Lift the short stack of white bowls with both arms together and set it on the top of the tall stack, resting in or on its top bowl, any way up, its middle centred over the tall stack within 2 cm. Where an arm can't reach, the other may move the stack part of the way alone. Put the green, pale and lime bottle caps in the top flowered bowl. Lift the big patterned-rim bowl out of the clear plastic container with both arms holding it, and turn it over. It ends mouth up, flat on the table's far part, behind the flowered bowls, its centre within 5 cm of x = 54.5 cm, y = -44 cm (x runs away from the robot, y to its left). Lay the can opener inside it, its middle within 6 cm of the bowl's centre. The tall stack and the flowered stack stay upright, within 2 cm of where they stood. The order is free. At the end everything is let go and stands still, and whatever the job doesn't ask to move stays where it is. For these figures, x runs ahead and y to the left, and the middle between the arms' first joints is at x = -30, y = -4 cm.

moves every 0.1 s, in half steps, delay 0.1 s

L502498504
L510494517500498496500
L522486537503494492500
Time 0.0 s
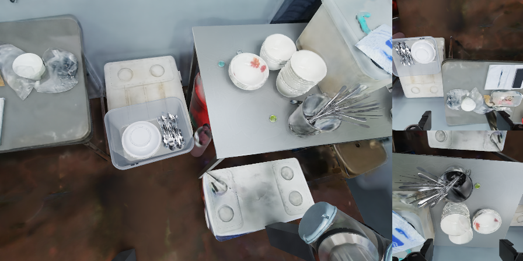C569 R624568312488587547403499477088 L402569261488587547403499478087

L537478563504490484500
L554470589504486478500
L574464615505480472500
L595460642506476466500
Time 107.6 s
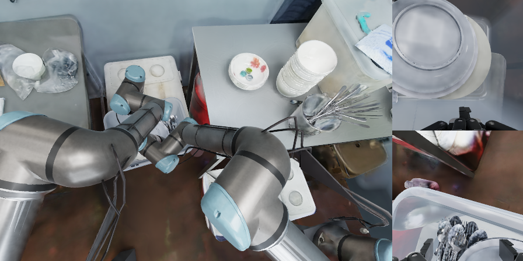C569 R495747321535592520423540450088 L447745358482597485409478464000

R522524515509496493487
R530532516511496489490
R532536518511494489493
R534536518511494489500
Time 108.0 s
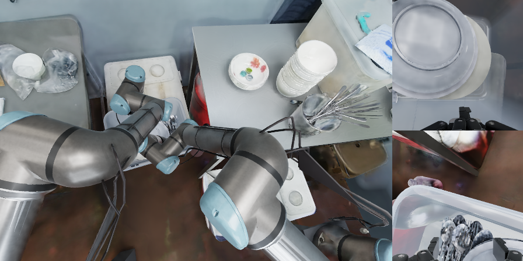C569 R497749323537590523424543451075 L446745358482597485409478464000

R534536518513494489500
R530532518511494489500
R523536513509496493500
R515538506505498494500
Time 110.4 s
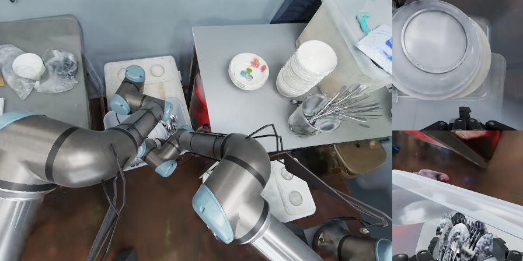C569 R498760326541586530429551452075 L447745358482597485409478464000

R494504497
R492504497
R494504497
R498504496
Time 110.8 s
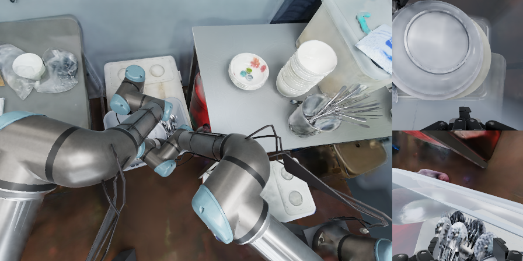C569 R497760326541586530429551452075 L447745358482597485409478464000

R500504496
R505502494
R507502495
R507502493
R505500494
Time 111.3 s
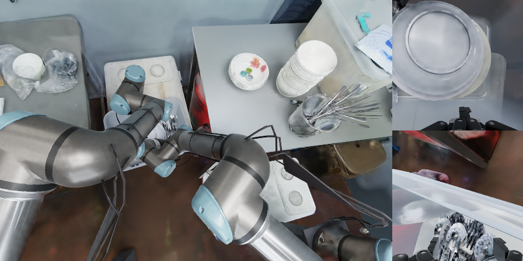C569 R497760326542586530429551452075 L447745358482597485409478464000

R502498498
hold
hold
hold
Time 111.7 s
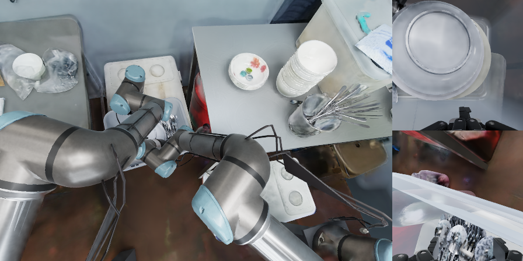C569 R497760326542586530429551452075 L447745358482597485409478464000

R494500495500496504500
R491502491499492508500
R489504489499488512500
R489504489499488512500
R491506491499490510500
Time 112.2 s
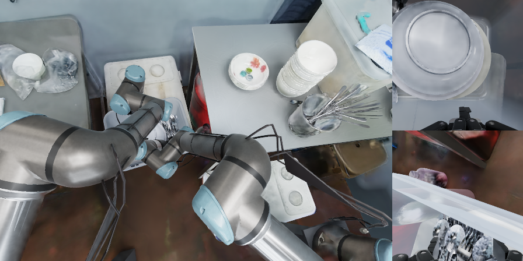C569 R497760325538587531429549450075 L447745358482597485409478464000

R493508495499494506500
R494508497
R494510499
R496512502
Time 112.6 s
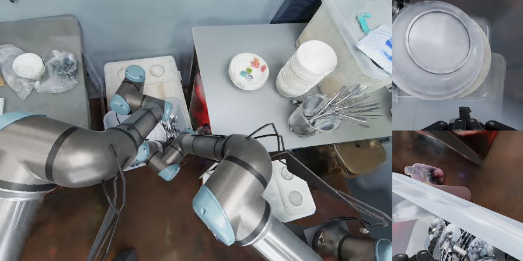C569 R496760324534588532429547448075 L447745358482597485409478464000

R496514502
R498512500
R498512500
R498512500
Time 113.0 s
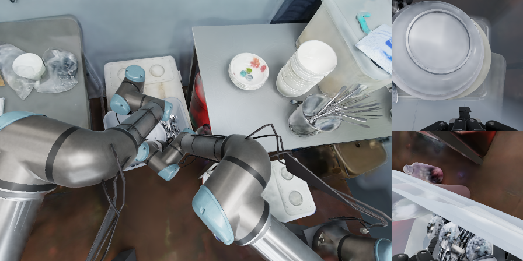C569 R495761325534588532429547448075 L447745358482597485409478464000

R500512500
R500512498
R500512498
R500512498
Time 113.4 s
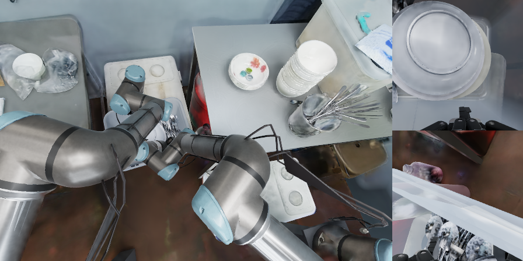C569 R495762325534588532429547448075 L447745358482597485409478464000

R500512498
R500514498
R502514498
R502514498
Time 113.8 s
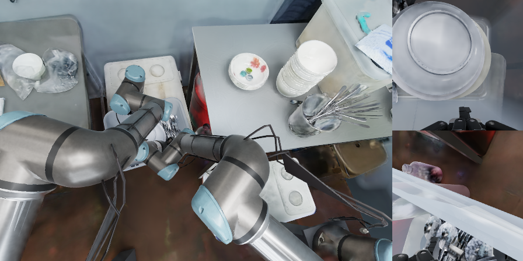C569 R494763325534588532429547448075 L447745358482597485409478464000

R502514496
R502512498
R502510498
R500508498
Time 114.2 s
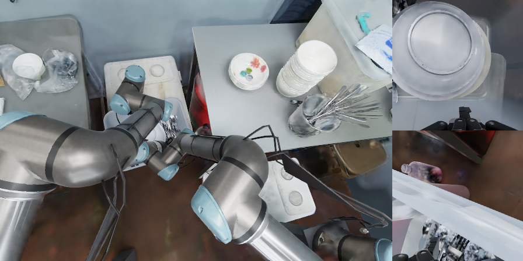C569 R495764325534588532429547448075 L447745358482597485409478464000

R500506498
R502506498
R502506498
R502504498
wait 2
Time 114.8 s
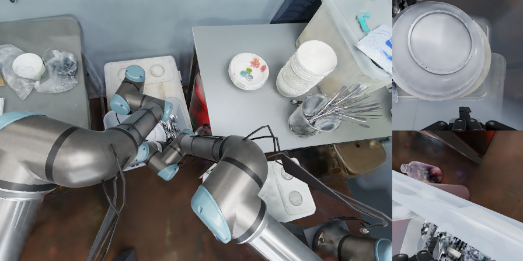C569 R495765325534588532429547448075 L446745358482597485409478464000

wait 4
L490508497506494505500
L481514494509488507500
L471520491513484512500
L469520490513482512500
L465520490515480514500
L465522490515480514500
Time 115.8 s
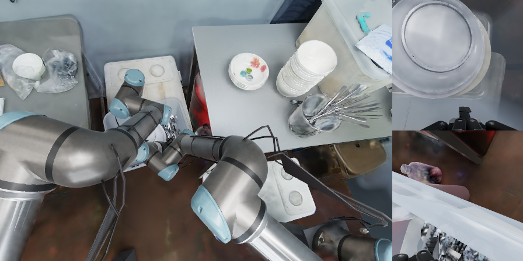C569 R495765325535588532429547448075 L443748356479597488413476458000

L463522490515480514500
L465522490515480514500
L475528491511486511500
L485536492507490507500
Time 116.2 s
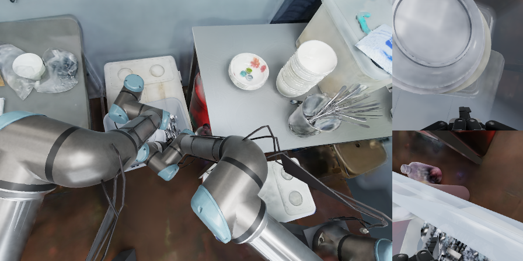C569 R495765325535588532429547448075 L439750356475596492418474449000

L493542491504494504500
L499544494
L501542494
L502538496
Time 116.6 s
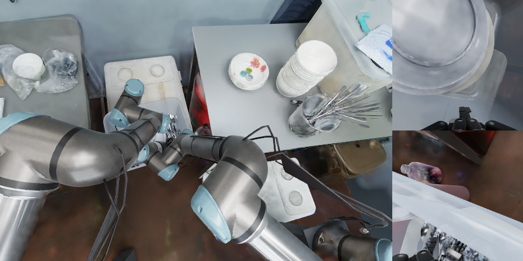C569 R495765325535588532429547448075 L438754355473596493420473446000

L502532496
L504528496
L504526498
L504524498
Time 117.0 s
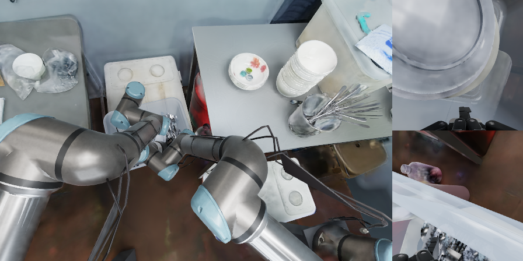C569 R495765325535588532429547448075 L438758354473596493420473446000

L504524498
L502522498
L502520496
L502518496
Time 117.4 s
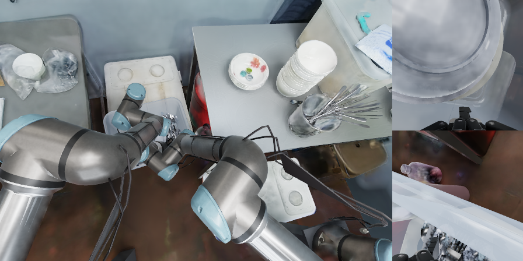C569 R495765325535588532429547448075 L438760354473596493420473446000

L502518498
L502516498
L502514498
L502512498
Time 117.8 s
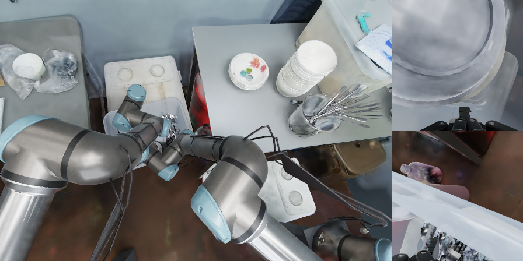C569 R495765325534588532429547447075 L439762354473596493420473446000

L502512498
L502512498
L502512500
L502512500
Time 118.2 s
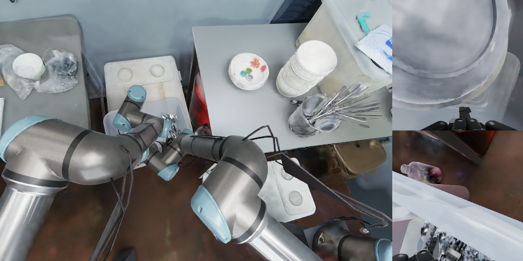C569 R495765325534588532429547448075 L439763354473596493420473446000

L502510500
L502510500
L500510500
L500510500
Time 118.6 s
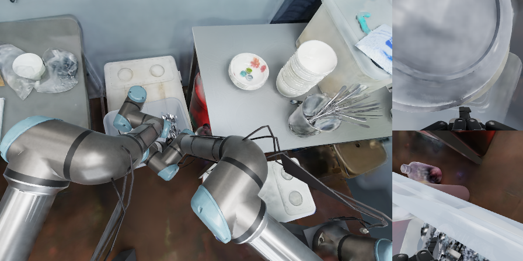C569 R495765325534588532429547448075 L439765354473596493420473446000

L500510500
L500510500
L500508500
L500506500
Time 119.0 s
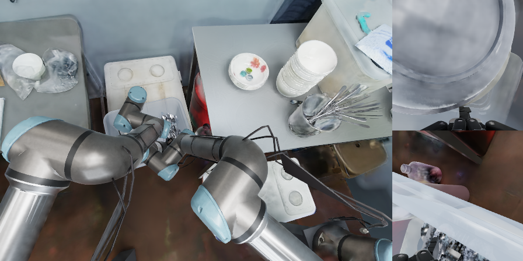C569 R495765325534588532429547448075 L439766354473596493420473446000

L500504500
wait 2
L500504498
L498504496
L498506496
R498500500 L499506494
R498502500502500502500 L501504494498500498500
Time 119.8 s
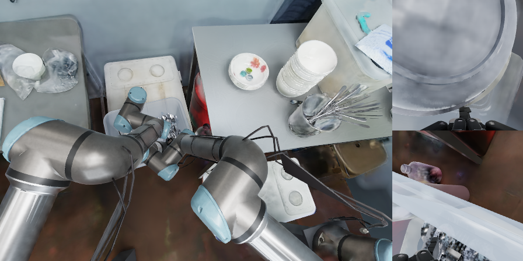C569 R495765325534588532429547448075 L439766353473596493420473446000

L501504494496500496500
R498502502504500504500 L503504494497500494500
R498502500 L503504494497500494500
L502502496497500494500
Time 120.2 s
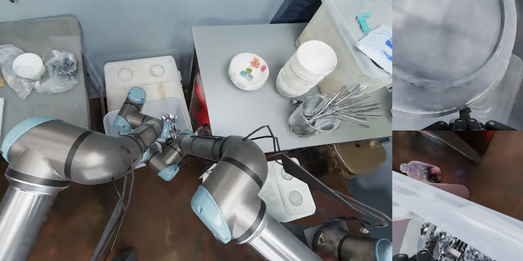C569 R494765325534588532428546448075 L439766353474596492420474446000

R498500502502500504500 L502502498
L502502498
R496498504
R496496504 L502504496
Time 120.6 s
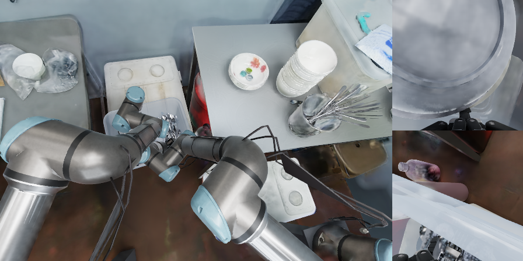C569 R494765325532589533428546448075 L439766353476597491419475446000

R495494506 L502504496
R495494506 L502504496
R495492507 L505504494
R495492507 L505504494
R493490509502500502500 L505504494498502500500
R493490509 L507506493
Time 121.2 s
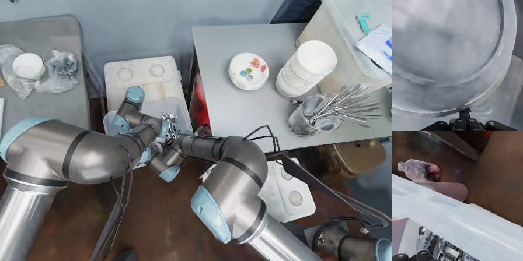C569 R494765325532589533428545448075 L439767353476597491419476446000

R491490509 L507504493
R491490509 L507504493
R493490509 L507504495
R493490509 L507504495
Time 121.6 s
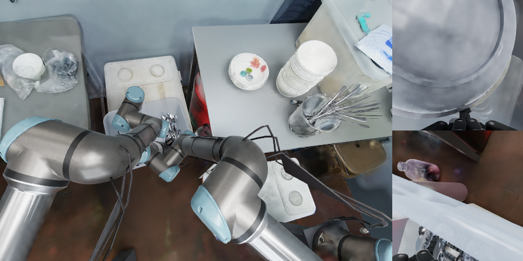C569 R494765325532589533427545448075 L439767353476597491419475447000

R493490509 L507504495
R493490509 L507504495
R493490509 L507504495
R493490509 L507504495
R493490509 L507504495
R493490509 L507504495
R493490509 L507504495
R493490509 L507504495
R493490509 L507504495
R493490509 L507504495
R493492507 L505504494
R496496504 L504502496
R498498504 L502502498
R500498502500500500500 L502500498
R500498500 L500500500
R502500500 L498500502
L494502499500498500500
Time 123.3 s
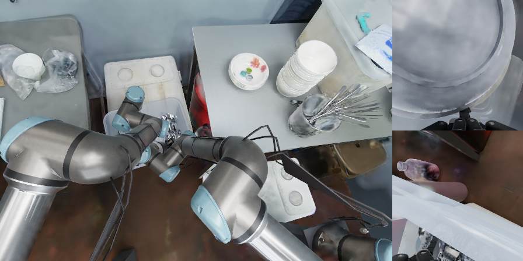C569 R494765325531589534427545448075 L439767353476597491419475447000

L492502497500496500500
L492502497
L493502495500496498500
L493502493498496498500
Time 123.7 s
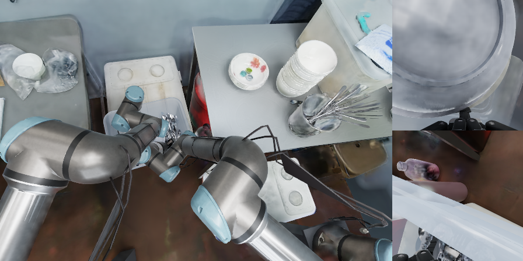C569 R494765325531589534427545448075 L439767352477597490419475446000

L493502493
L497500494
L497500494
R498498502 L498500496
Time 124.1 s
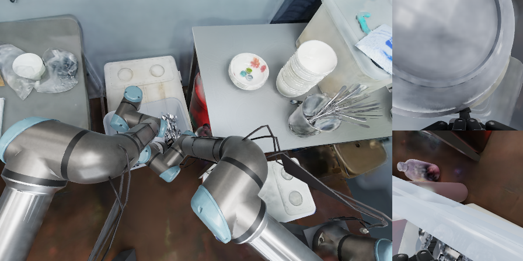C569 R494765325532589533427545448075 L438767352478597490420476446000

R498498502 L500498496
R496496504 L502498498
R494496503
R494496503 L504498500
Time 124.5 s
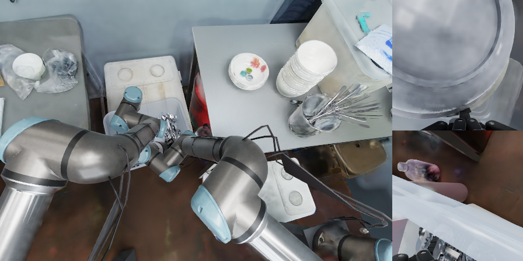C569 R494765325532589533428545448075 L438768351478597489420476446000

R493494505 L506498501
R493496505 L506498501
R491494505502500502500 L506498499
R491494507 L508498499
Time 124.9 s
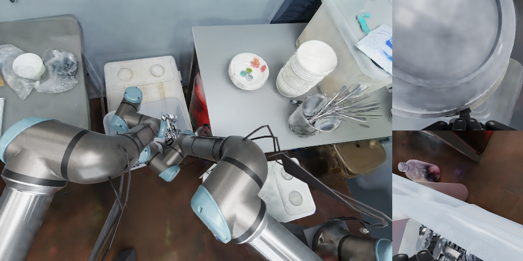C569 R494765325532589533428546448075 L438768351478597489420476445000

R491494507 L506498497
R489492507 L508500497498500498500
R487492509504500504500 L508500497
R487490509504500504500 L511502495
R487492509504500504500 L511502495
R487492509504500504500 L509502495
R489492509504500504500 L509502495
R489492509 L509502495
R489492509 L511502495
R489490509 L509502495
R489490509 L509502495
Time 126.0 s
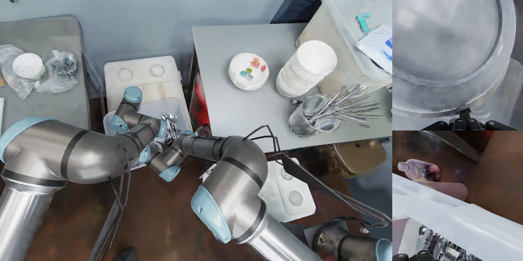C569 R494765325532589533428545448075 L439767351478597489420476445000

R489490509 L509502495
R489490509 L509502495
R489490509 L509502495
R489490509 L509502495
R489490509 L509502495
R489490509 L509502495
R489488509 L509500495
R489488509 L509500495
R489484509504500504500 L511496495
R489482511505500507500 L511494495
R489478511505500509500 L511490495
R489478511505500509500 L511488495496500496500
R489476511505500509500 L511486495
R487474511507500509500 L509484495496502496500
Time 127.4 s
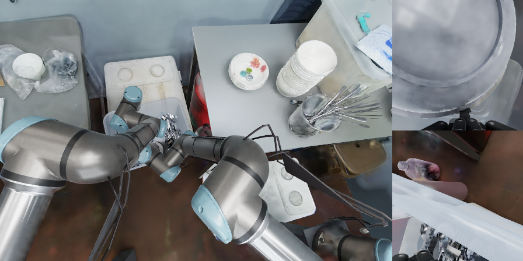C569 R494764325531589534427545448075 L439766351478597489420476445000

R487470511507500511500 L507484495496502496500
R487470511507502511500 L507482495496502496500
R485468508507502511500 L506480497496502496500
R485468508507502511500 L506480497494502495500
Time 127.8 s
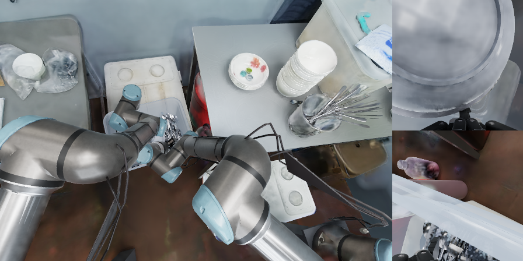C569 R494762325529589535426544448075 L439764351479597489420477445000

R485468508507502509500 L506480497494502495500
R483470508507504509500 L506482497494504495500
R483472508507504509500 L508484499496504496500
R483474508505504509500 L508486499
